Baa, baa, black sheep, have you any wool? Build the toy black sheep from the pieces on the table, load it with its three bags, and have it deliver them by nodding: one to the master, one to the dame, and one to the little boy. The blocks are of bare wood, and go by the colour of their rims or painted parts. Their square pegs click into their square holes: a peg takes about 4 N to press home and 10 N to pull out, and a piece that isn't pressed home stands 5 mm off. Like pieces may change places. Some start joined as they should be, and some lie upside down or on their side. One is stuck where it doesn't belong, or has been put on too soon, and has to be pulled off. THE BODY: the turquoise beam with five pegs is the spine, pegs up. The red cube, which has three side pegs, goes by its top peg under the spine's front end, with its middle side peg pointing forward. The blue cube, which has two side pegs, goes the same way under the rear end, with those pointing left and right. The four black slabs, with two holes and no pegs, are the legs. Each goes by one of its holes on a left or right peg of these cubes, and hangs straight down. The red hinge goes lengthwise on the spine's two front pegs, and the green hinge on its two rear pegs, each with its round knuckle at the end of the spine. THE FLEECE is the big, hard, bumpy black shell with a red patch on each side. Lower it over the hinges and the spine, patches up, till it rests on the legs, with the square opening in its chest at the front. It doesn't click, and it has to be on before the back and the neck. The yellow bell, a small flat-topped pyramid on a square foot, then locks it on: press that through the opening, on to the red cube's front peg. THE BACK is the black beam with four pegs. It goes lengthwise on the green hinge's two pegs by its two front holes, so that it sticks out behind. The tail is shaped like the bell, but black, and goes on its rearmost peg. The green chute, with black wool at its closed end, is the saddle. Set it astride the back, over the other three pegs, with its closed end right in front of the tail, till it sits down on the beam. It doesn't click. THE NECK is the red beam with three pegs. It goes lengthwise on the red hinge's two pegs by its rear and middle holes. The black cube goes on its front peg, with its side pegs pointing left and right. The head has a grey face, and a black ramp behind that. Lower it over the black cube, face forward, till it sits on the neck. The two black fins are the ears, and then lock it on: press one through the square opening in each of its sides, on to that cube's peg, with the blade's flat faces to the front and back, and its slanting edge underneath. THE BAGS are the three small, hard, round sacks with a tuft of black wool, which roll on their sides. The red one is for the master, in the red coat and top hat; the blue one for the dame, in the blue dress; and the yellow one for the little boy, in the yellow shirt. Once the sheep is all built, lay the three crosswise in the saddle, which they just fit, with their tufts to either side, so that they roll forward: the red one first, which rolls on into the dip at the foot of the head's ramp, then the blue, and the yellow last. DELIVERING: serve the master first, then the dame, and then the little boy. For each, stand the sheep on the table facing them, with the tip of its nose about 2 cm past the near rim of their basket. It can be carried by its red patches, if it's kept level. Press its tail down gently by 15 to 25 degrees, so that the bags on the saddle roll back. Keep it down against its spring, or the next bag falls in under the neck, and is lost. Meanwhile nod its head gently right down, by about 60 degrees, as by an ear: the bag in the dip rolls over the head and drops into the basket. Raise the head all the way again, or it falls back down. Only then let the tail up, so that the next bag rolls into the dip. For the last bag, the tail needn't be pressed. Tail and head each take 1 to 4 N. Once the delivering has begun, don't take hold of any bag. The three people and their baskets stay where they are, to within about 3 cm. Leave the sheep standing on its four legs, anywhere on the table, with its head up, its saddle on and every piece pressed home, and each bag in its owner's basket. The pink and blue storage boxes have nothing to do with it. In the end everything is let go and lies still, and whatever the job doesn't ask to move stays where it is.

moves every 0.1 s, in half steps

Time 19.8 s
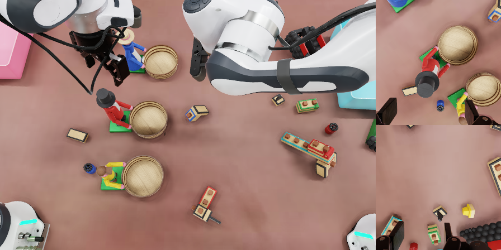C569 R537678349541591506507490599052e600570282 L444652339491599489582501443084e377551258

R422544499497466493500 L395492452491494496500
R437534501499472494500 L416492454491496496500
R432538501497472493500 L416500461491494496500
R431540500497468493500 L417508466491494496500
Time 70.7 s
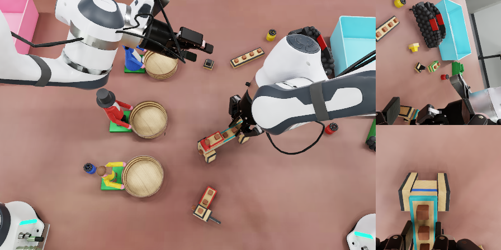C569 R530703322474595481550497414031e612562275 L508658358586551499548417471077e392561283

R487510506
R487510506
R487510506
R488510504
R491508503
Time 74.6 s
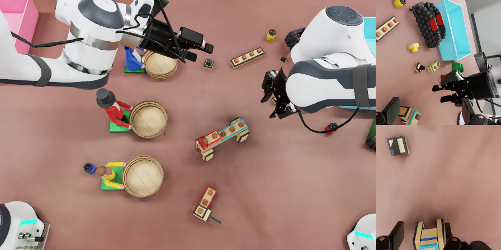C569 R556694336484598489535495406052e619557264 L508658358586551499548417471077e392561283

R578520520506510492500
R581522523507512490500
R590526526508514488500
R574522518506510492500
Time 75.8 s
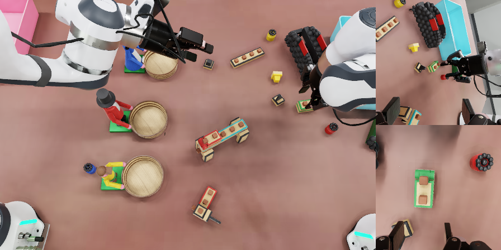C569 R587702347497600498520498402052e623557267 L508658358586551499548417471077e392561283

R542530513502506497500
R531526508
R524524507501504498500
R521522504
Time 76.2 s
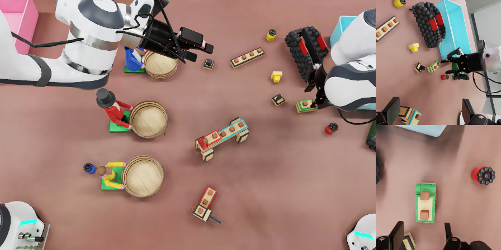C569 R592704349498600498517499402052e624557269 L508658358586551499548417471077e392561283

R520520506501504498500
R520520506
R522522507501504498500
R520522506
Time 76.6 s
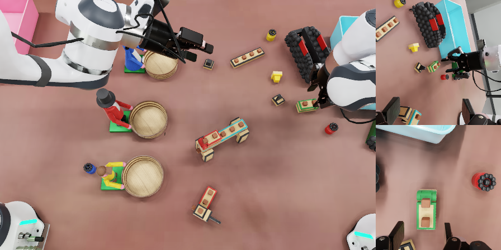C569 R594704350499600499516499401052e625558270 L508658358586551499548417471077e392561283

R514520504
R509518501
R504516501
R503514499
R503514499
R503514499
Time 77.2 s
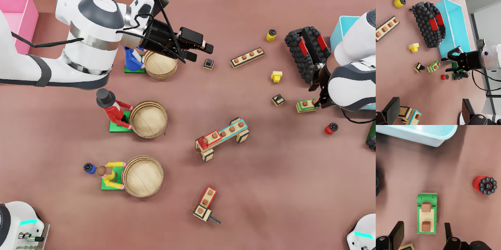C569 R596705350500600499515499401052e625558270 L508658358586551499548417471077e392561283

R503514499
R503512499
R501506498
hold
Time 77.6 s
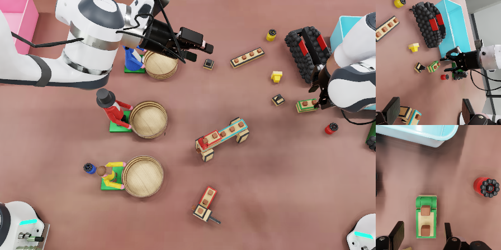C569 R596707350499600499515499401052e625558272 L508658358586551499548417471077e392561283

hold
R498496499
R498496499
R498496499
R498496499
R500496500
R500496500
R502496501
R502496501
R500496500
R500496500
R500496500
R500496500
hold
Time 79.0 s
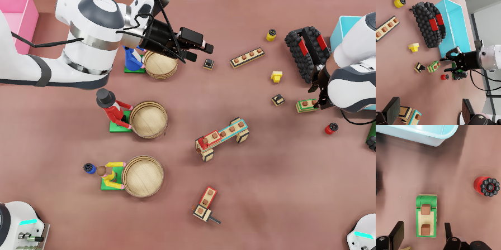C569 R596707350499600499515499401052e625558272 L508658358586551499548417471077e392561283

hold
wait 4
R501524498
R503546499498498499500
R503566499
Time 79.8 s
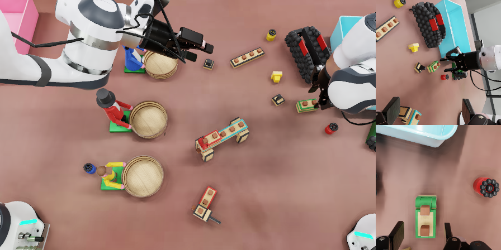C569 R596708350500600499516499401052e625559273 L508658358586551499548417471077e392561283

R501582503
R501578506
R500568507
R498550511
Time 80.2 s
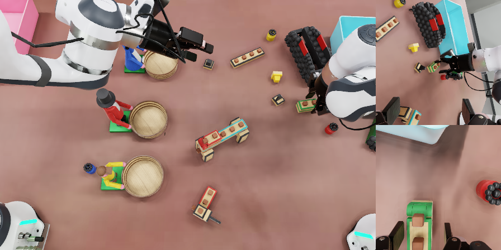C569 R597716349500600499516499401052e625561279 L508658358586551499548417471077e392561283

R497536512
R494526516
R494520516
R494520516
R494520516
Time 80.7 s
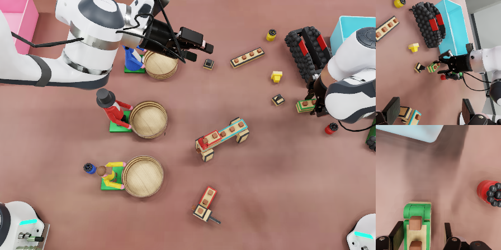C569 R597717349500600499516499401052e624562281 L508658358586551499548417471077e392561283

R494520516500500500493
R496520514500500500493
R496516509500500500493
R498510506
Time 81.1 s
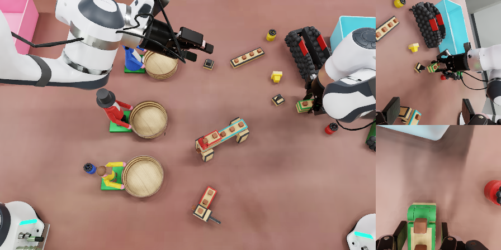C569 R596720350500600499516499401045e624564283 L508658358586551499548417471077e392561283

R499504502500500500460
R500498500500500500460
R501494498500500500460
R501494498500500500469
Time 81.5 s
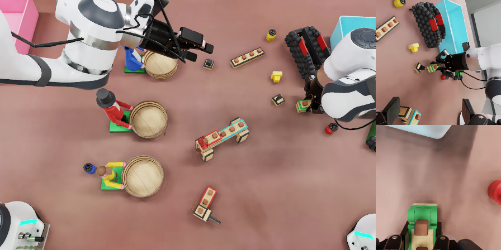C569 R596721351500600499516499401032e624564284 L508658358586551499548417471077e392561283

R502494497500500500469
R502494497500500500469
R502494497
R502494497
R502494497
R502494497
R502494497
R502494497
R502494497
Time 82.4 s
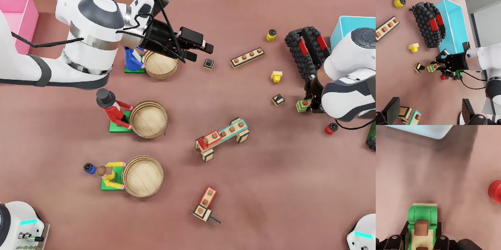C569 R596720351500600499516499401032e624564284 L508658358586551499548417471077e392561283

R502496494
R502490494
R502482494
R502458494
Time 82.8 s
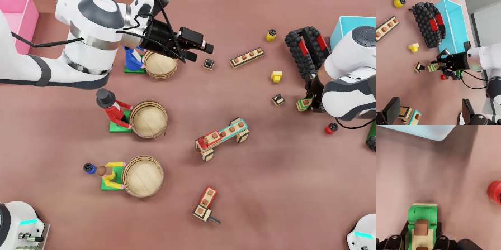C569 R596719351500600499516499401032e624563282 L508658358586551499548417471077e392561283

R500434493500498500490
R477410485499492502490
R454392475501486503490
R433404463501484503490
